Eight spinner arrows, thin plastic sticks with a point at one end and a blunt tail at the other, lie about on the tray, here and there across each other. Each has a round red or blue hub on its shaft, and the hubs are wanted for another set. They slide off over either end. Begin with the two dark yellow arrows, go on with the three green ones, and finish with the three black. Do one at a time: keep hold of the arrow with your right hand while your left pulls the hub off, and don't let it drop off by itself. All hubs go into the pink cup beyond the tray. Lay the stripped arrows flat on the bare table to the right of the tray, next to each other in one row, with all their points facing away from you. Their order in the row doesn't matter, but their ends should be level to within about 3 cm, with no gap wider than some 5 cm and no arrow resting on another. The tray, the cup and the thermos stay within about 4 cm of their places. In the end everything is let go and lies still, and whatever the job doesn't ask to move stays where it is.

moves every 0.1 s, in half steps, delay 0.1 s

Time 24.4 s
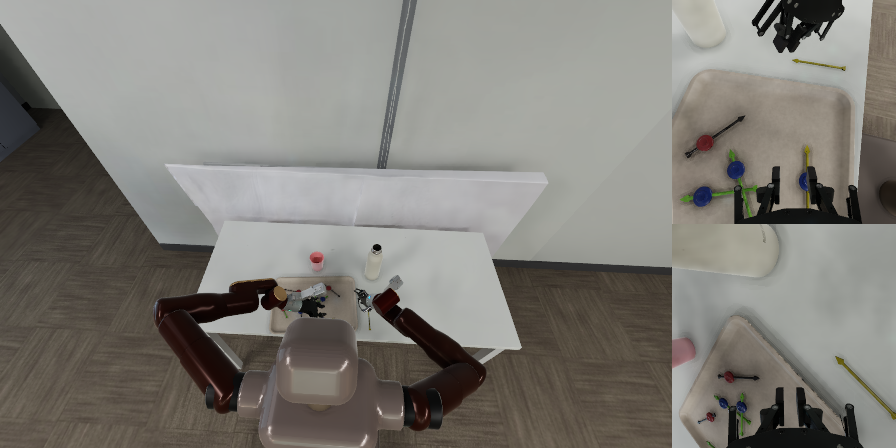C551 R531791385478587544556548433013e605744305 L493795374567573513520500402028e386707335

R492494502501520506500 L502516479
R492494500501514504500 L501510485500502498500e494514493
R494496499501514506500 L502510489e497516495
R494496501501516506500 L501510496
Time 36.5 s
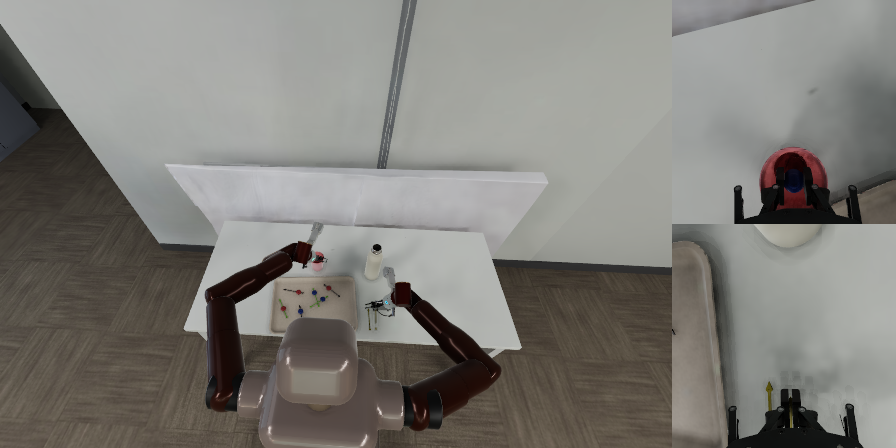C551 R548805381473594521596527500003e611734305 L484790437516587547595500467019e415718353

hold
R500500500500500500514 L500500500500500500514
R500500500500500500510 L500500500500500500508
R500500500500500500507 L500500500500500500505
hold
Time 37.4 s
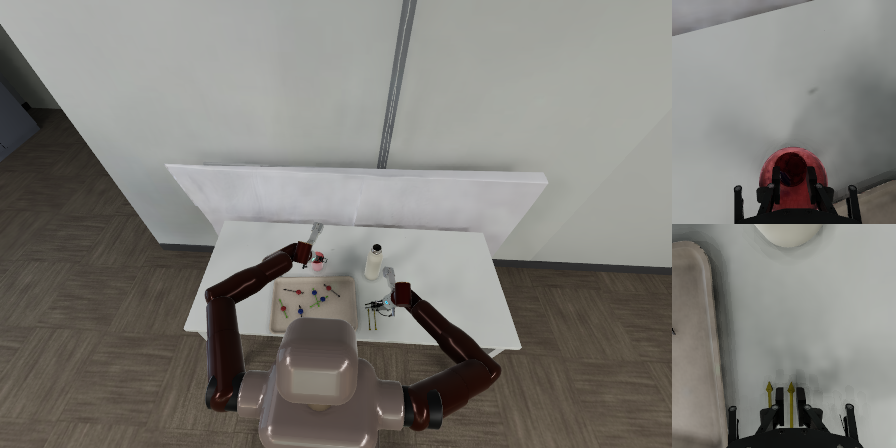C551 R548805381473594521596527500013e611734305 L484790437516587547595500467028e415717353

R486454503504502501500 L507450474500508500500
R472462504509506502500 L511468445496514503500
R469474500507506503500 L513484442496514503500
R469480498509508504500 L513492444496520503500
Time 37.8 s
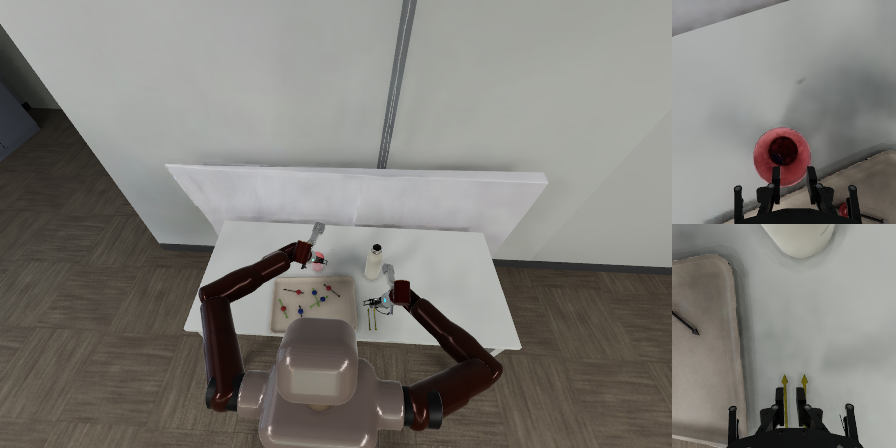C551 R544798381473593525596528498013e612732305 L485783430517588544593501462028e411715352

R463482497512512508500 L511504434493526506500
R462486494509512506500 L510506439493524506500e480506490
R468488494511516506500 L512512438495524505500e482508489
R467488499516518509500 L513522434495526503500
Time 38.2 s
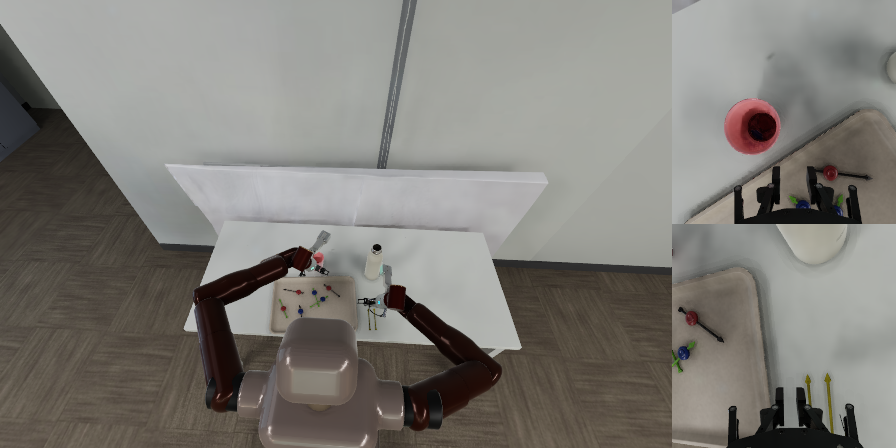C551 R538794382473590535594532491013e612734303 L487784418521590538585502447028e407714350

R470492494514516509500 L510524437493524506500
R474494493516518509500 L508530441491526506500
R474492495518522509500 L510532441491530506500
R478496490512516508500 L504530452493522506500
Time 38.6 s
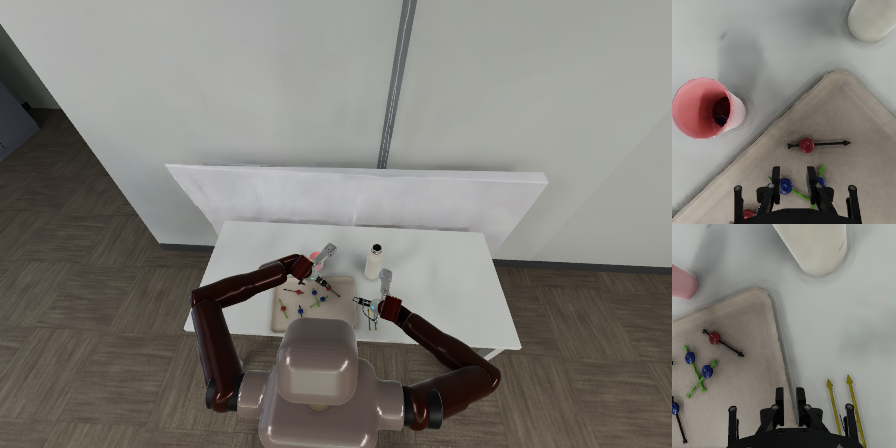C551 R533792383474582550590540482013e611737300 L490789405524593529573502432028e405715349

R477498488512514508500 L504528460493522506500e503480505
R480496494514518509500 L503528467493526506500e508472509
R478498490512514510500 L500520478495524507500
R482498493509512506500 L499518484495522507500
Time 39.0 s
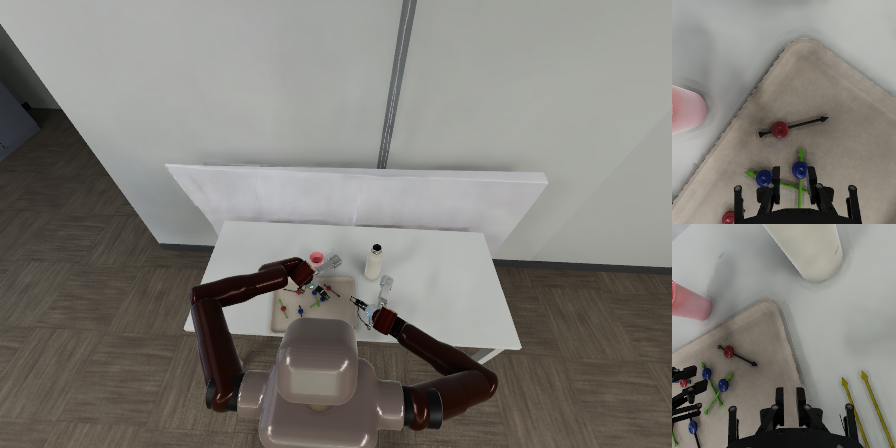C551 R529790383476575562585547476013e610741297 L491795397525595520559501419028e405713349

R484500493507510505500 L500516488495520505500
R486500493505508505500 L498514492495516505500e519468512
R491500494505506503500 L499512496497514505500e519462512
R491500496502504502500 L496510503501510504500
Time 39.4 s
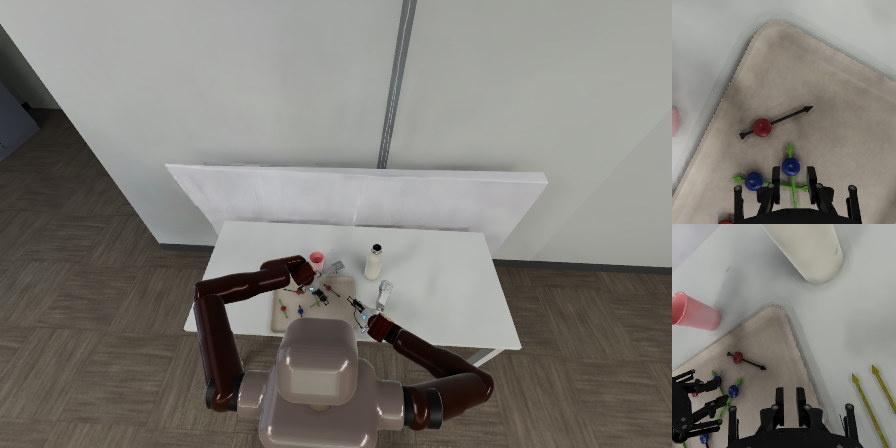C551 R527790383479570569581551473013e608744296 L492799394524596512546500411028e408709351

R491500494500504502500 L496512503
R491498496503504504500 L498514502498504502500
R491498496 L500512500e514480507
R495500497 L498504500e509480504
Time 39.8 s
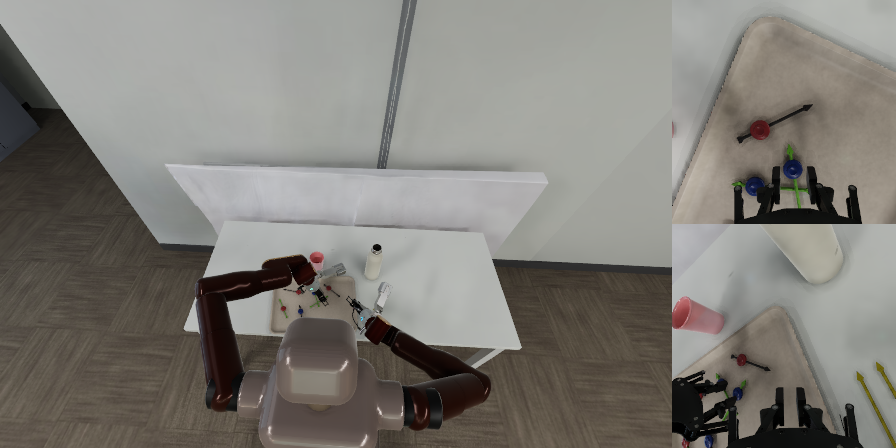C551 R525790382480568570580553472013e607745296 L492802393524597510543499410028e410707352

L495498505
hold
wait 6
L500504500500510500509
L500510498500520500509
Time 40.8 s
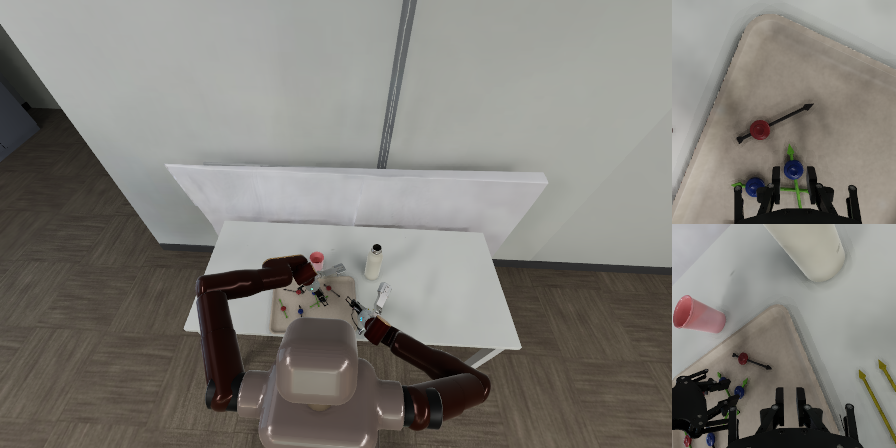C551 R525789382479568570580553472013e607745296 L491802394523597511542500409029e411705353

L498510498500514500506
L496510499500512500500
L498512498500520500500
L498510500500514500500
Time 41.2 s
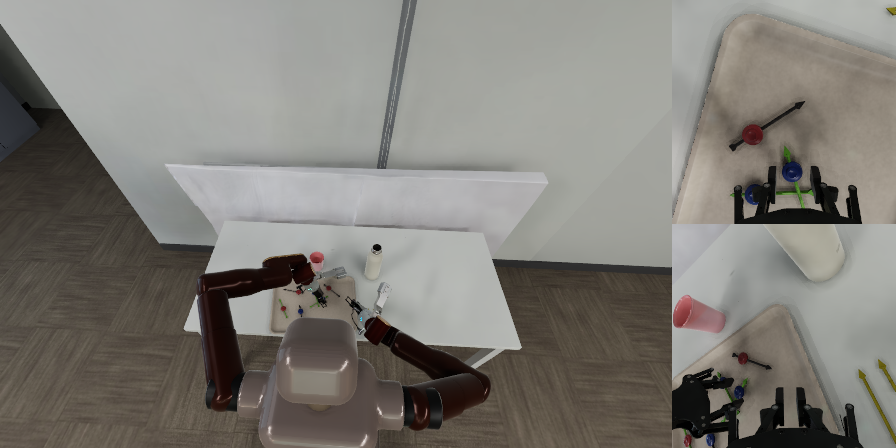C551 R525789382479568570580553472013e607745296 L491804393525596507530499405036e412704353

L496510501
L498514500
L500512498
L500508498
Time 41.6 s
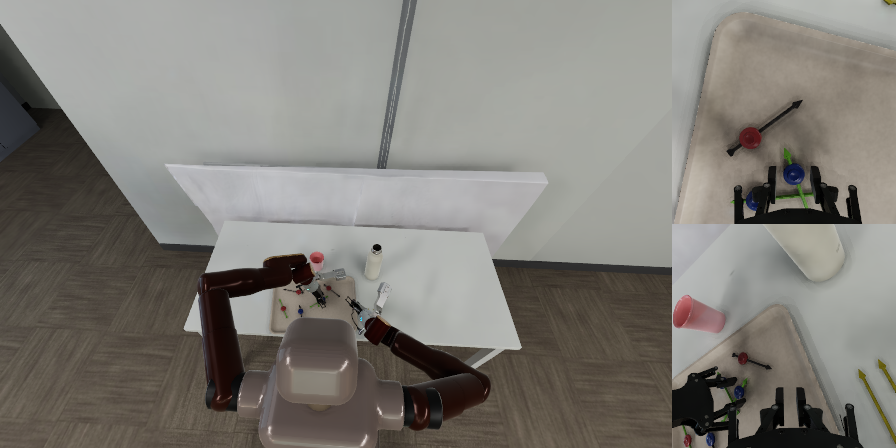C551 R525789382479568570580553472013e607745296 L491806393526596506527499404036e413704354

L500506500
L500508500
L500508498
L500506498
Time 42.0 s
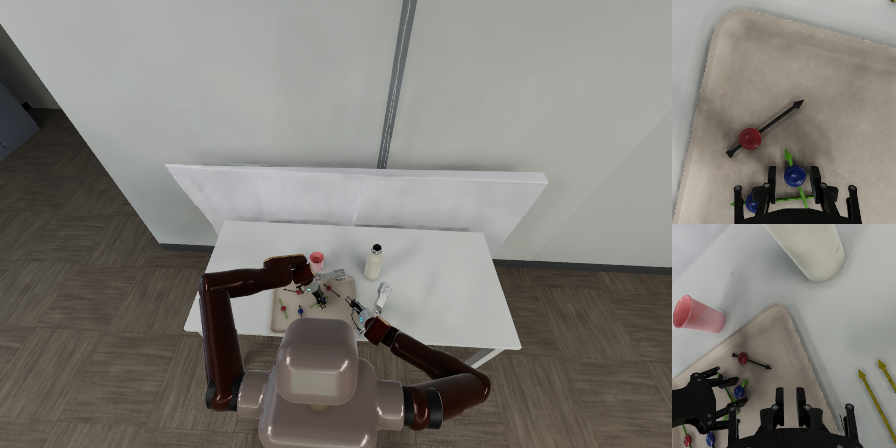C551 R525789382479568570580553472013e607745296 L491807394526596507527499404036e414704354

L500506498
L499506496
L500500500
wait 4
R489500494500500500515 L500502498500500500474
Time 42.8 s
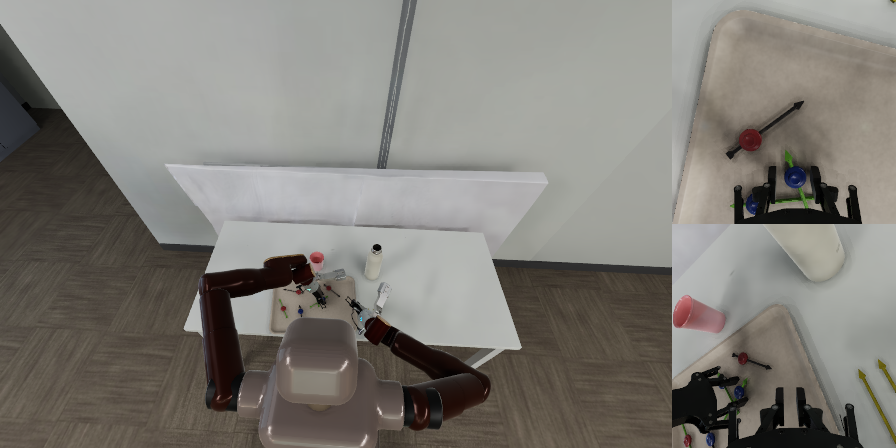C551 R525789382479568570580553472013e607746296 L491807394526596506527499404036e414704354

R478502490500500500515 L500502498500500500474
R460502484500500500510 L500500500500500500484
R453502479 L500500500500500500487
R442502475 L500490500500500500487
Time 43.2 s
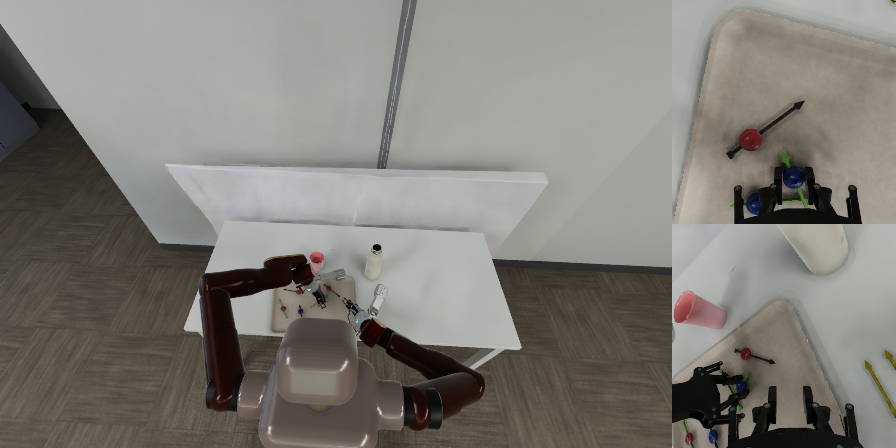C551 R521790380481569570580553471027e603749298 L491807394526596507527500404023e414704354

R437504472 L500478500500500500487
R433504471 L502470500500488500490
R433506471 L506470501502478498490
R435506471 L512472498502470498490
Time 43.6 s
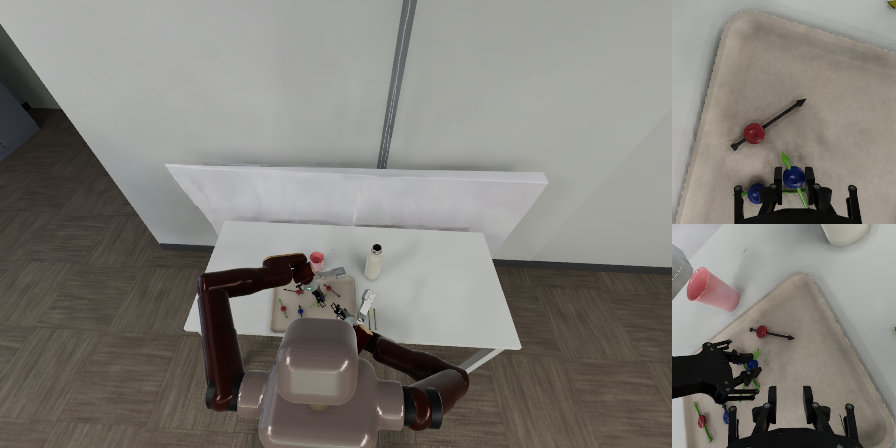C551 R507790374480568570580553471028e594756302 L491802394525597509534500406023e412704353

R435506471 L514474491500464498490
R440508476 L520474490500462498490
R445508481 L520476490500462498490e504500501
R455510491 L518480490500464498490e509490504
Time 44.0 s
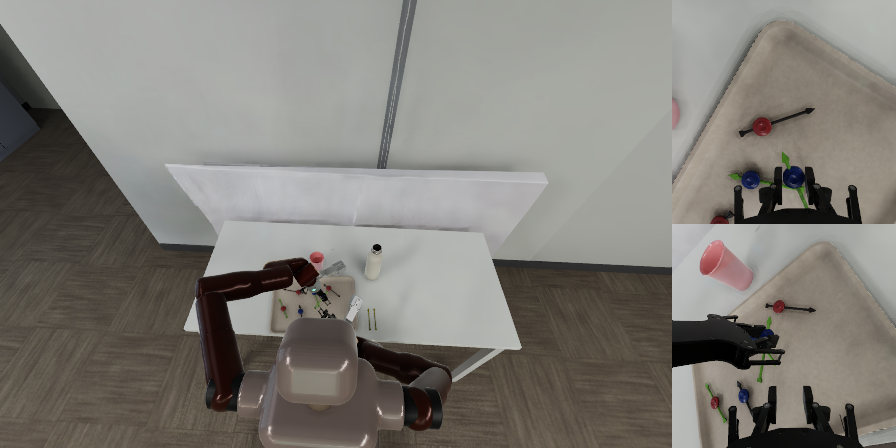C551 R497791370480568570580553471028e585761304 L493798393522597515557500418023e410707352

R461510500e460522492 L515482493502466500490
R478508502e472518485 L509490496502480500490
R487510509 L511488494502492500490
R493510518 L509486494500494498490
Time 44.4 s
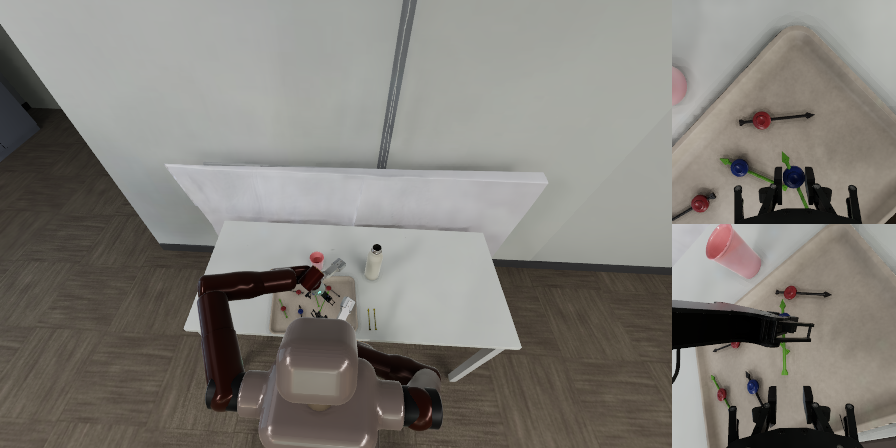C551 R490793369480569570580553471028e578764304 L495796391518597519573500431023e412706353

R494508520 L513484493500494498490
R495504515 L508488498
R497502515e492506491 L507490493e495510497
R499502516e492508489 L504490491e491512496
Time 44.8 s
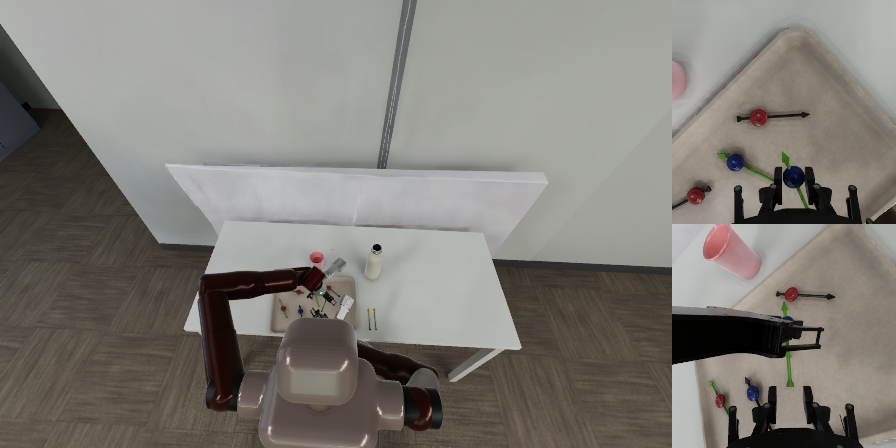C551 R489794372480569570580553471028e576765304 L496794390517596520574500433023e412705353

R501506516 L505492485
R501506514 L503492487
R500504508 L501494494
R499500504 L500494500
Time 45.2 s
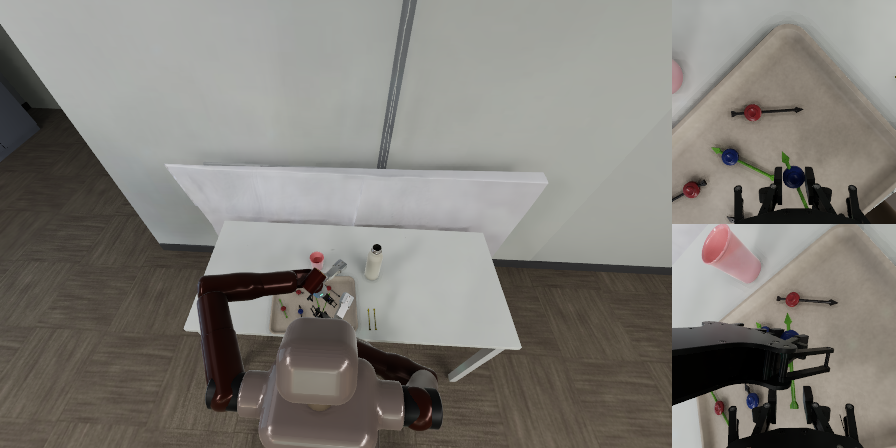C551 R490795374480569570580553471028e576766303 L496793387518597519574500433023e411706353

R499498504 L500496502
R498498502 L503496504
R498498502 L503496504
L503496504
L500496502
hold
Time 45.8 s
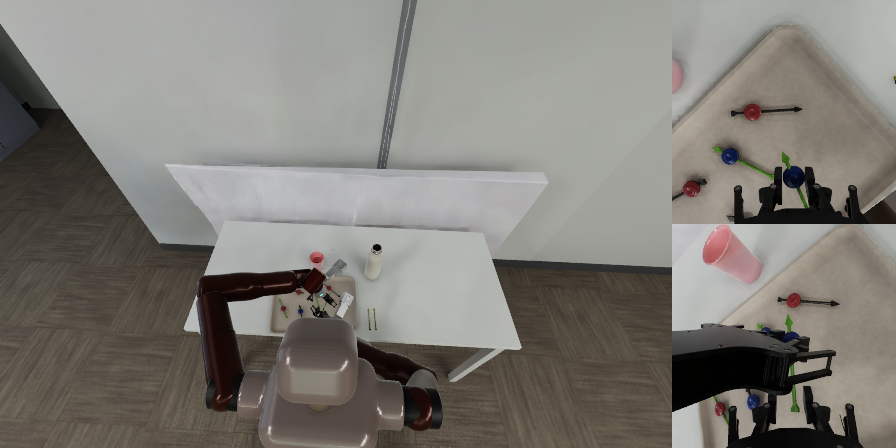C551 R489795375480569570580553471028e576766303 L497793387518596519574499433023e411706353

hold
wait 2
R500502500500500500473
R502502500500500500473
R504502499500500500485
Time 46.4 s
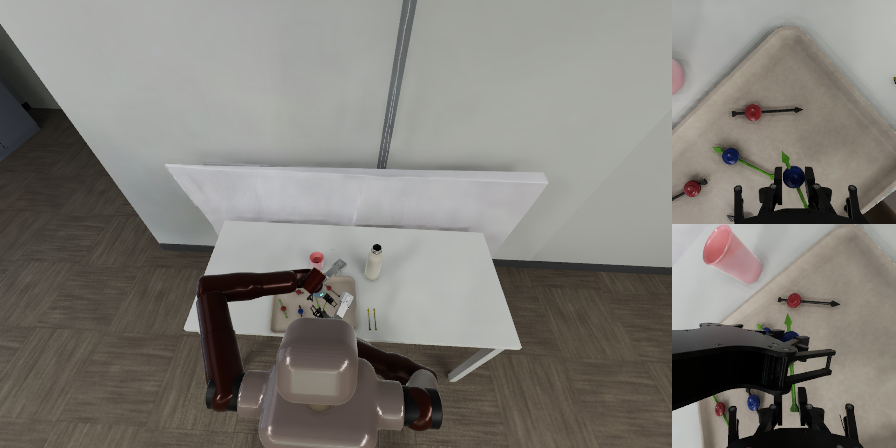C551 R489795375480568570580553471010e576766303 L497792387518596519574499433023e411706353

hold
hold
hold
L508498519
L516498538
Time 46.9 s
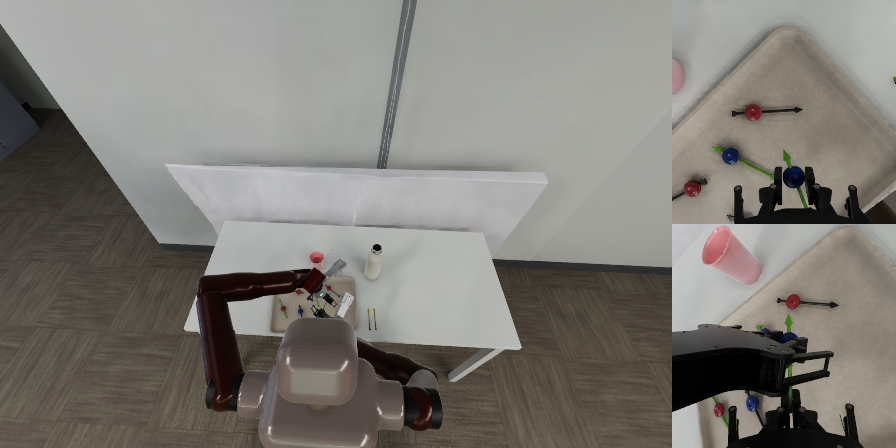C551 R490795375480568570580553471003e576765303 L497792388518596519574499433023e412706353

L523496552
L524494556e535514511
R525502493500498498498e518502476 L514492560502498500490e528514508
R549504488498496498498e542496465 L508492560502496498490
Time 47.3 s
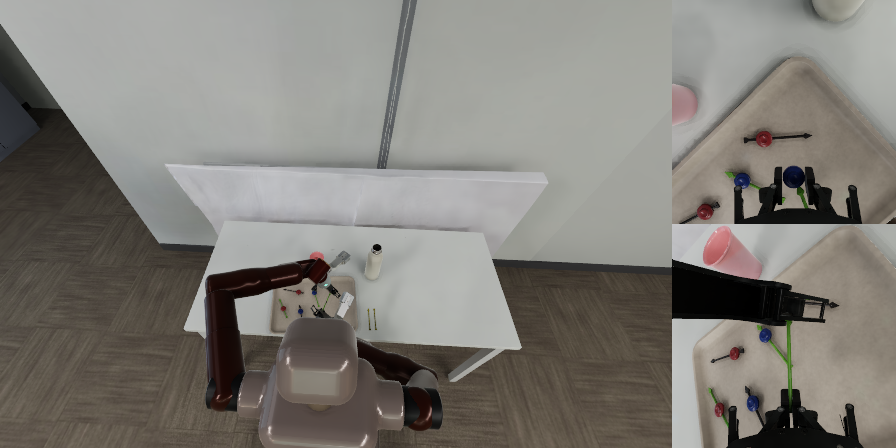C551 R491795374479568570580553472003e579765301 L501791399518596520574500433023e417707355

R567504486495496497498 L493490555502494500490
R573500487495494495498 L484490550504492499490
R573498487495492495498 L477488550505490497490
R547498492 L486492531504494497490
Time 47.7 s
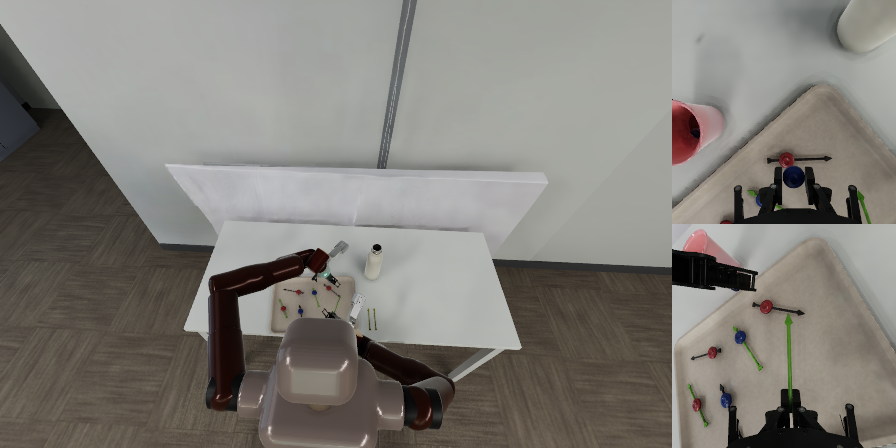C551 R505796371478572566583549474003e590761296 L499789410519595523578500437023e419707355

R548498494497494495498 L482492532504492497490
R559502488493490493498 L479488539505488497490
R578500490494490491498 L473486548509486496490
R552498493497494495498 L482490532505490497490
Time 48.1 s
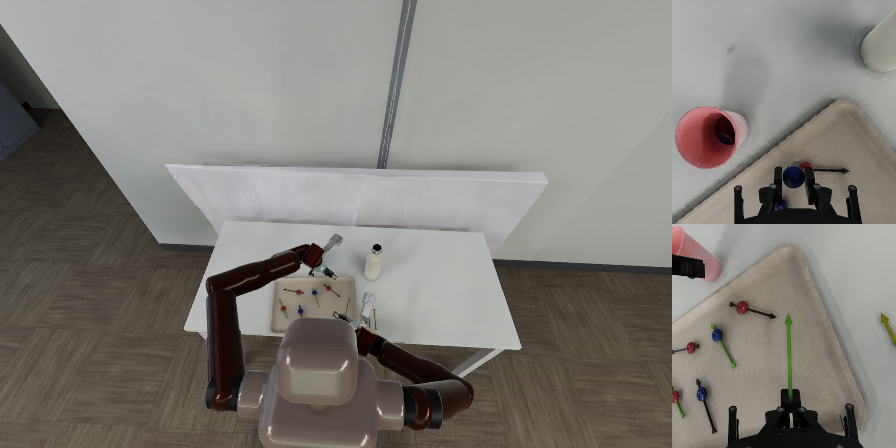C551 R515797369477575562586545476003e599755293 L495787416519594528582501442023e418707355

R552498493496494493498 L482492530505490497490
R561500488493488493498 L477490539507486496490
R576500491492488491498 L473488546507484496490
R554498495496494493498 L482492530505490497490
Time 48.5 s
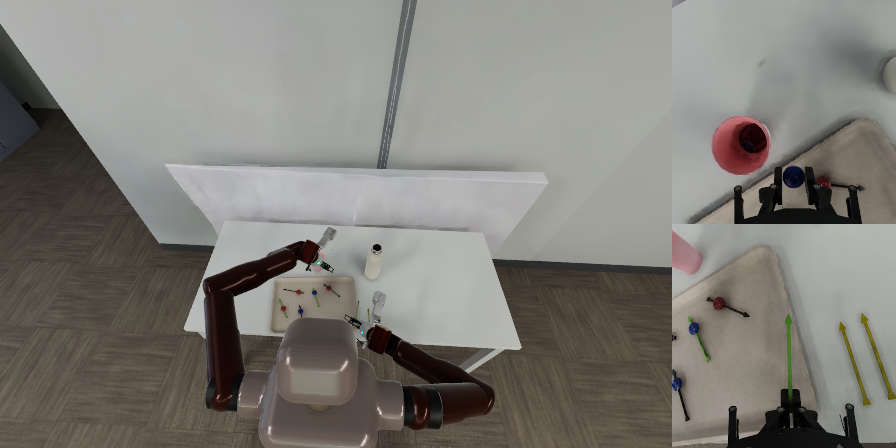C551 R526797366476580556589541481003e609745289 L491784424519592534586501449023e416707354

R552498495496494493498 L483496528505490497490
R561500488493488493498 L482498532507488496490
R578500492494488489498 L477500537507484496490
R553498497496494493498e520462480 L484502522504490497490
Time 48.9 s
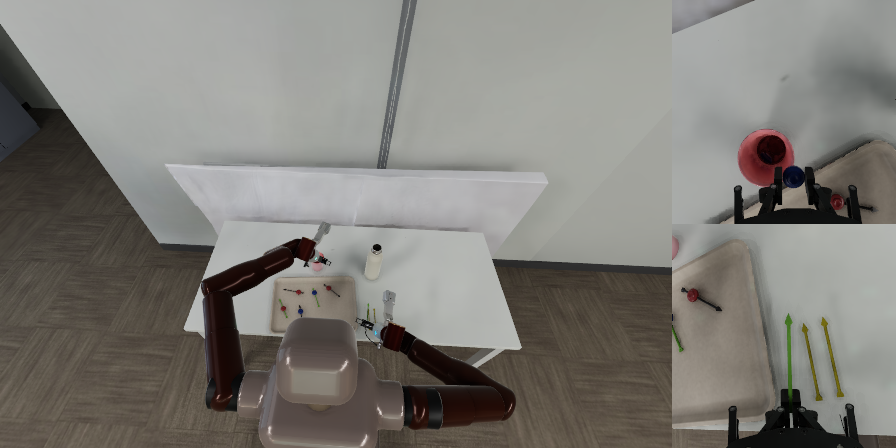C551 R538798363476583550592535486003e617734284 L488783431518590540590501457023e415708354

R546504497497494495498 L488508519504492497490
R547514490493492495498 L486512523505490497490
R554514493494494491498 L484514522506490499490
R532508497497496495498 L490510512502494500490
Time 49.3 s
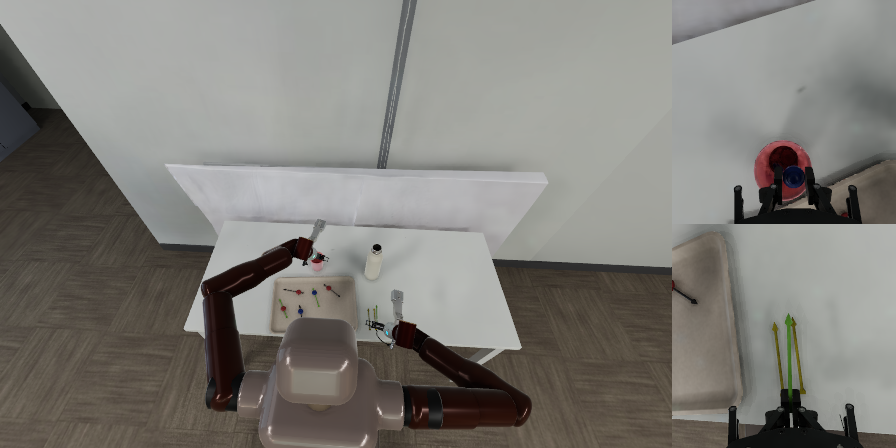C551 R547799362477586545595531490003e620726281 L485783435517588545593501464023e415709354

R522512500 L493514506
R520518500498498498498 L497516505502498500490
R520520498 L498518502
R516516499497498496498 L498518500500498500490
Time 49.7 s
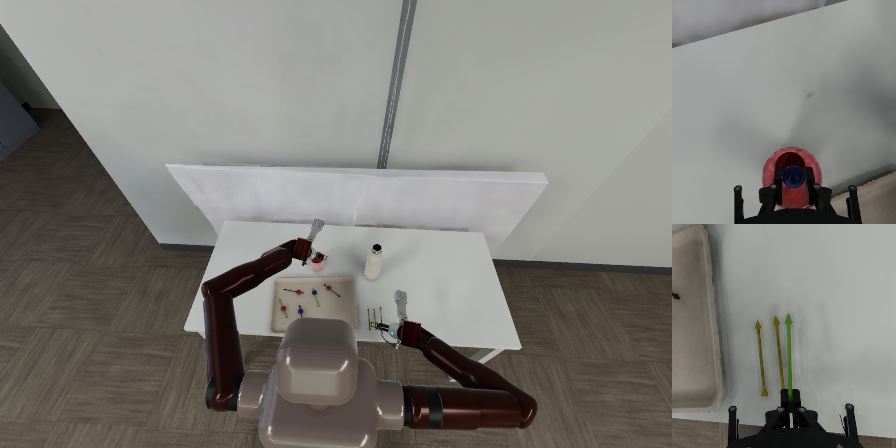C551 R552802361477587543595529492003e621723280 L484785438516586547594501466023e415710354

R510510498 L498514500
R506510501 L500514500
R503512504 L500518498
R502516502 L500520498
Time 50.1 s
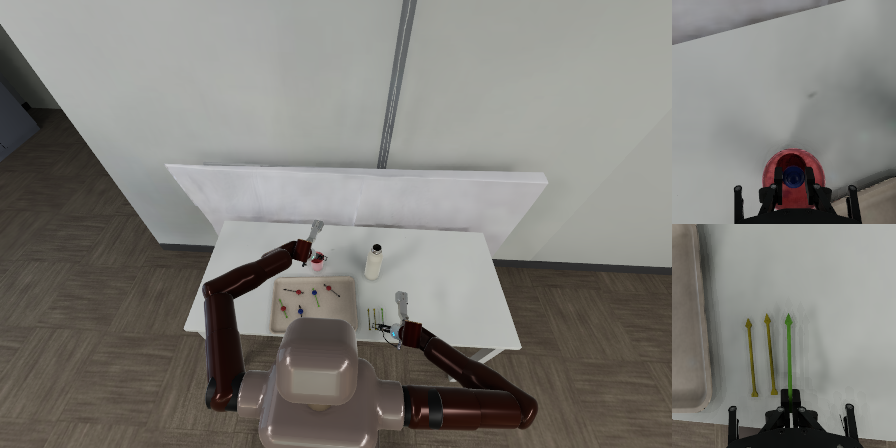C551 R553804361478588542596528492003e621723279 L484787438516586548595500467023e415712354

R500516500 L500520498
R502510500 L502514498
R500504500 L500510498
L500506498
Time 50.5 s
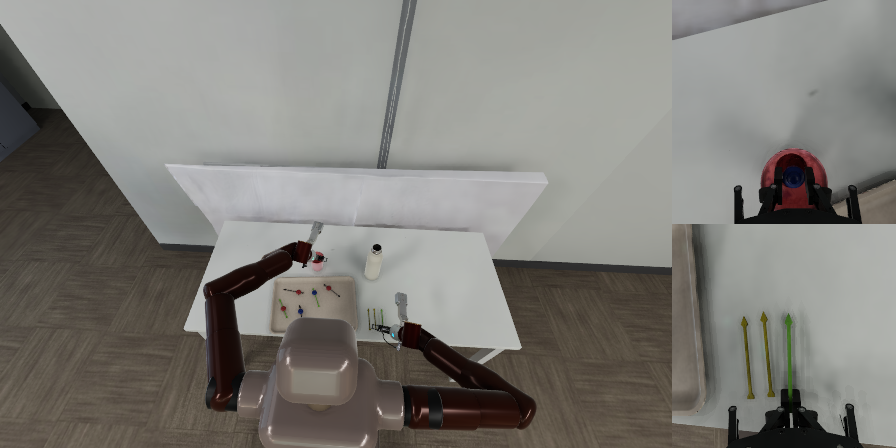C551 R553806361478588542596528492003e621724280 L484789438516586548595500467023e416712354

L500506498
L500506498
L500506498
hold
hold
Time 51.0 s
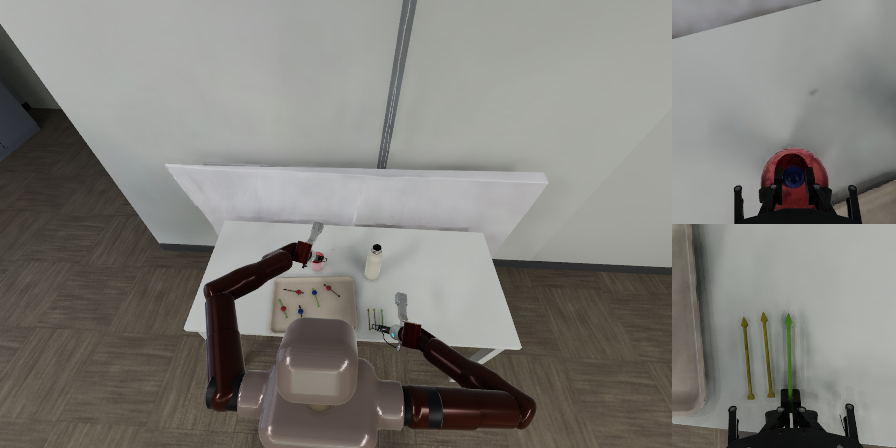C551 R553806361478588542596528492003e621724280 L484790438516587547594500467023e416713354

hold
hold
R500500502500500500514 L500500500500500500514
R500500502500500500510 L500500500500500500506
R500500500500500500507
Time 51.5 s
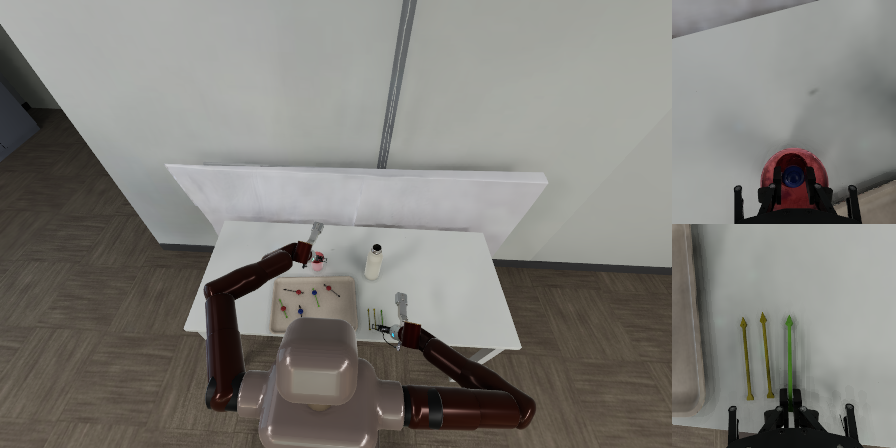C551 R553806361478588542596528492013e621724280 L484790438516587547594500467031e416713354

hold
hold
hold
hold
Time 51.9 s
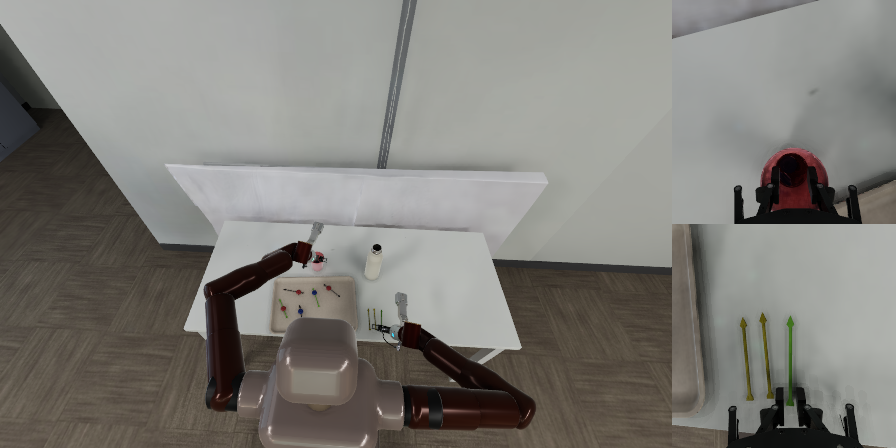C551 R553806361478588542596528492013e621724280 L484790438516587547594500467029e416712354

R500478500 L500474498
R498456502 L502448498
R481452518504500501500 L501450473
R465460530506500501500 L499470443500498498500
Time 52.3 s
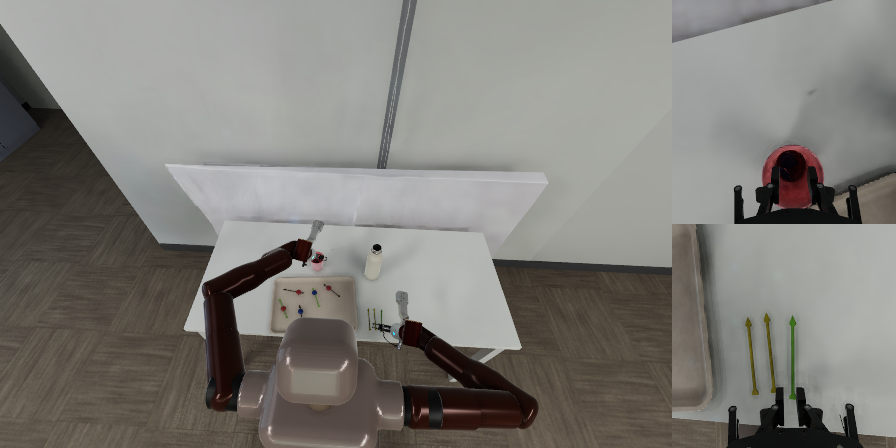C551 R553800362479588542596527491013e621724281 L483784436515587548595501468029e413710353

R461470528 L499486437
R459474531507498505500 L502498440498498500500
R458478535509498506500 L499510435496496501500e472528483
R462482532507500505500 L500518433494496501500e474534483
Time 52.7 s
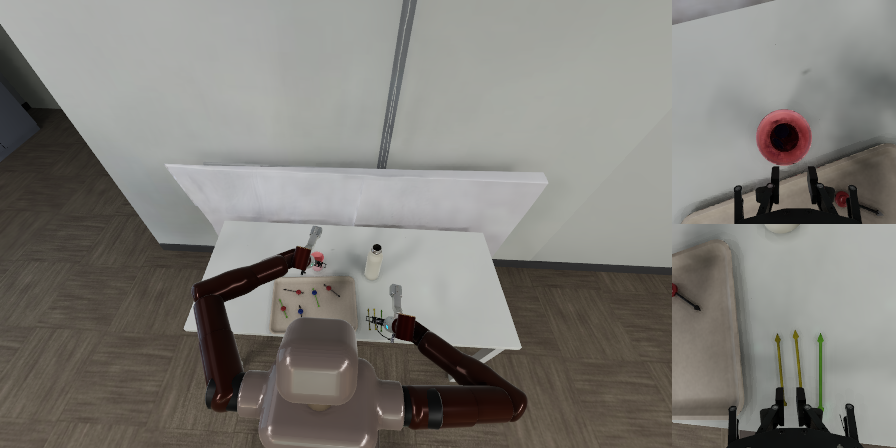C551 R546796366477586545595529493013e619729284 L482783424514587546595501470029e407710351

R465484530509500504500 L501528434492494500500
R465484530511500506500 L501532436492494500500
R470488523509500504500 L497532447492494502500
R473490520509500504500 L497534456492494502500
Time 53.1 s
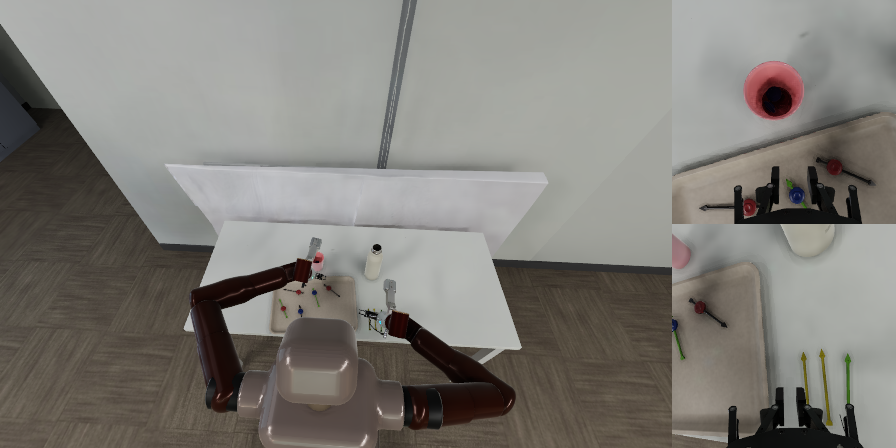C551 R539793372474582551595532495013e616735288 L482789412511590543597500474029e404716348

R477490519509500506500 L497532464494494501500
R480492514507500507500 L496530468494494501500
R491498506 L498516482
R491500506502500502500e491516498 L498514488496498501500
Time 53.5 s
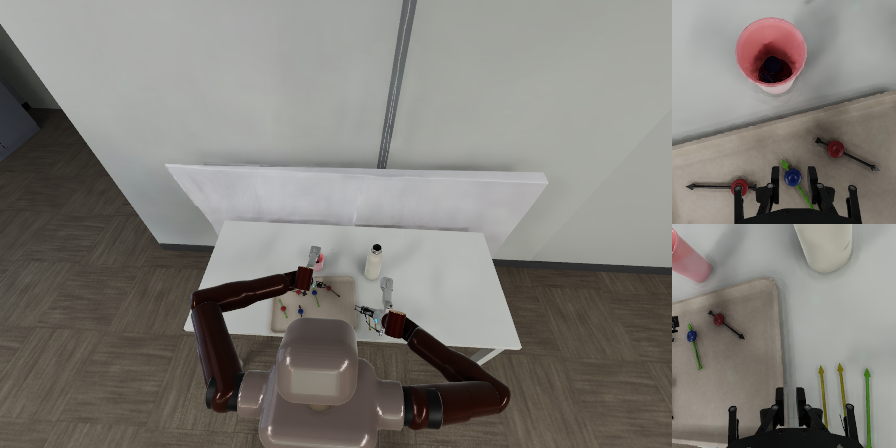C551 R535791376472578556593536497013e614738289 L482795405509592539598500478029e404718348

R489498508504500501500e490516500 L498516490496496501500
R487498507505502503500 L500518490
R491498506 L500516492
R488498502 L499514494498498500500
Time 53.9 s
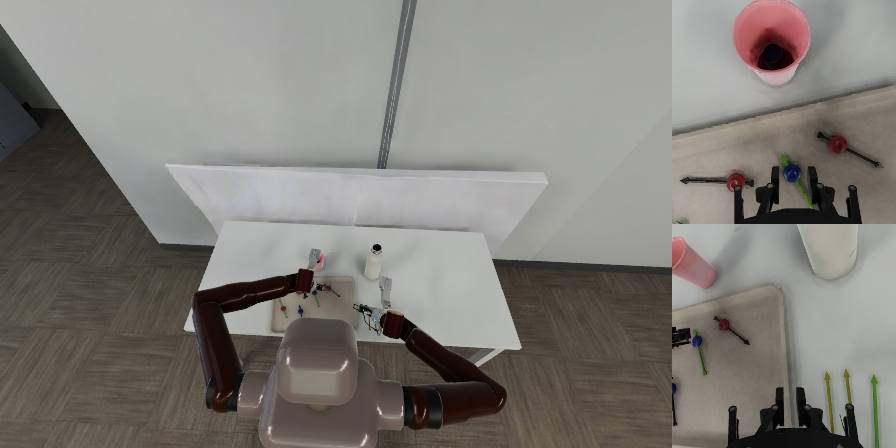C551 R533790377471576558593537498013e613740289 L481798403508592538598500480029e405720347

R491498506502500502500 L499514496
R491496508 L500516498
R493498506 L500514498
R496498503 L500506500
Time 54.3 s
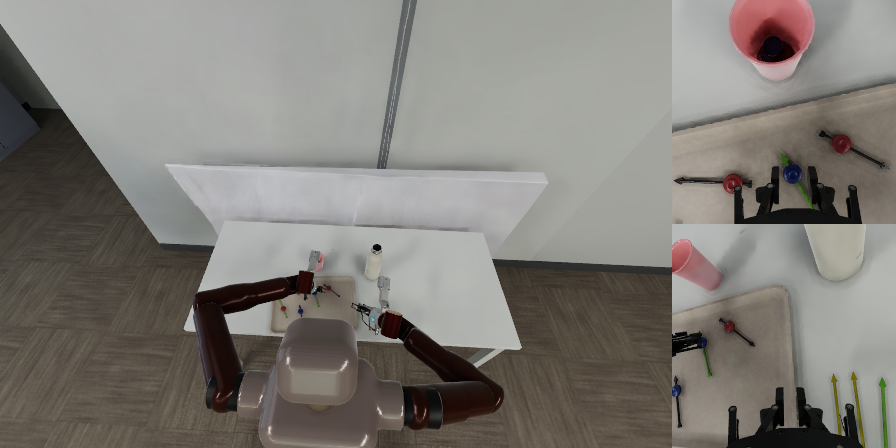C551 R531790378471575559593537498013e612741290 L481801403507593537598500481029e405721347

hold
hold
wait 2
L500506498500500500507
L499512496500500500507
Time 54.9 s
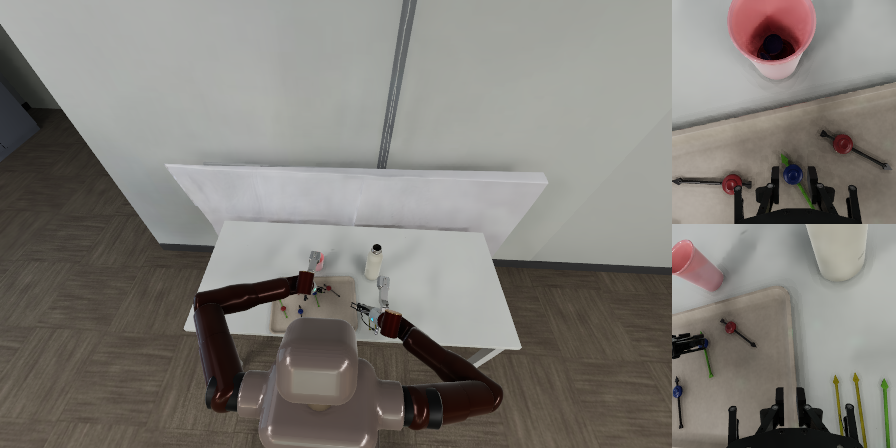C551 R531790378471575559593537498013e612741290 L481801403507593537598500481030e405721347

L499510496500500500505
L499510496
L499512496
L499512496
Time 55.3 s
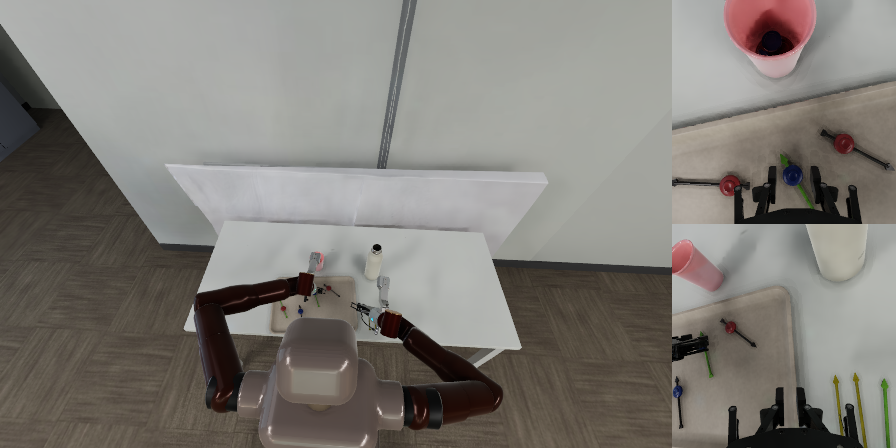C551 R531790378471575559593537498013e612741290 L481803402507592537598500481036e405722347

L498512498
L498514500
L498512498
L500508498
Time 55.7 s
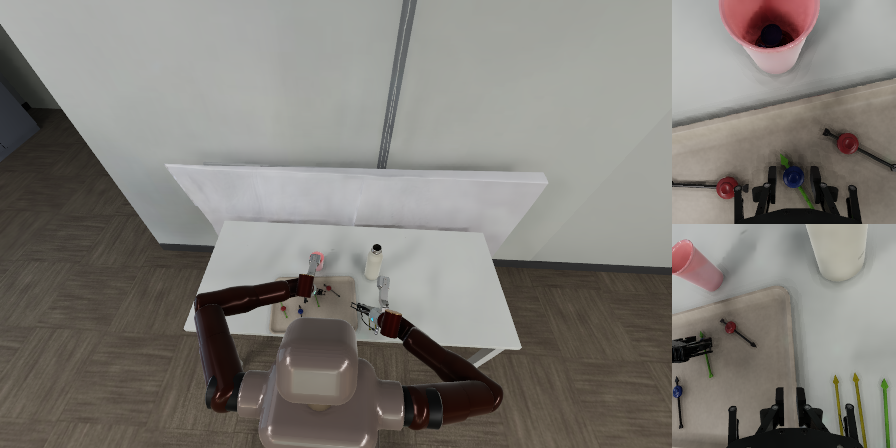C551 R531790378471575559593537498013e612741290 L481806402507593537598500481036e405723347

L500506500
L500506500
L500506500
L500506500
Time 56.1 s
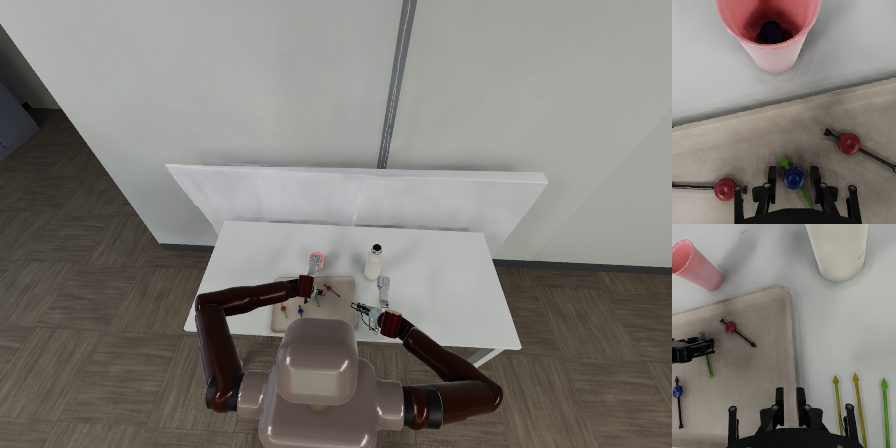C551 R531790378471575559593537498013e612741290 L481806402507593537598500481036e406723347

L500504498
L500500500
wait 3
R492500500500500500515 L500500500500500500474
R483502497500500500515 L500500500500500500474
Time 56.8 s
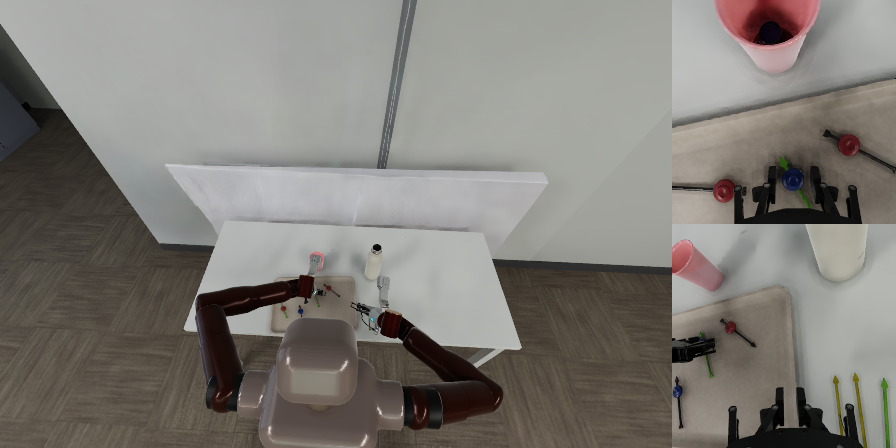C551 R531790378471575559593537498015e611742290 L482807402507592537598500481031e406723347

R471502496500498500510 L500500500500500500484
R464502495 L500500500500500500486
R456502495 L500488500500500500486
R450504494 L500476500500500500486
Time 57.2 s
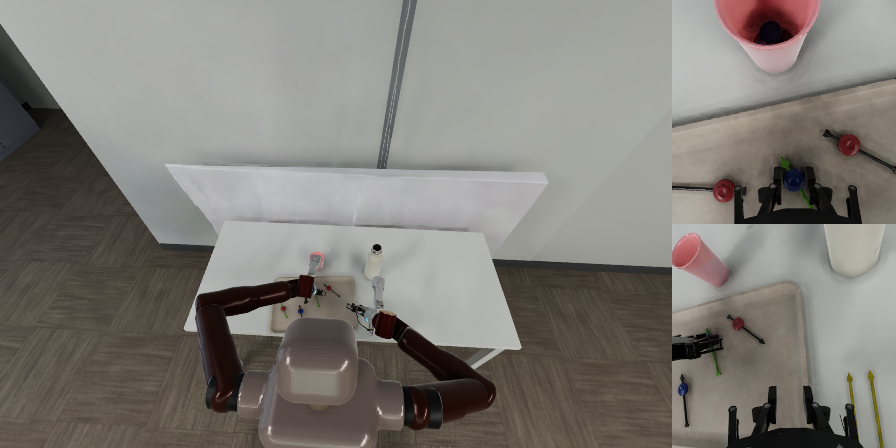C551 R525790378471576559593537499027e608745293 L482807402507593537598500481025e406723347

R448504494 L525462503502510500490
R450504496 L548456506502520500490
R459504500 L566462505502526498490
R468504503 L569470508502526498490
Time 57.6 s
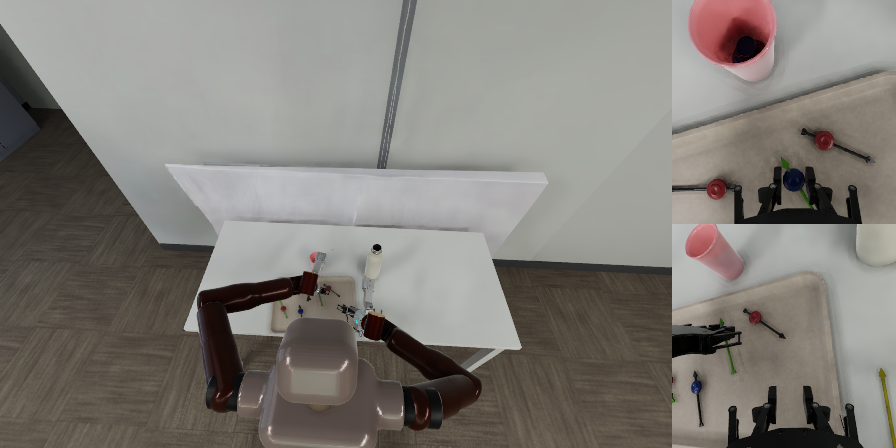C551 R515791377470576558593537499028e601751297 L490800402512593536595500469025e409721349

R475504505 L563478508500524500490
R477506507 L557478509502526500490e533506512
R481506508 L551480508502526500490e526510507
R486504509 L543488501500522498490
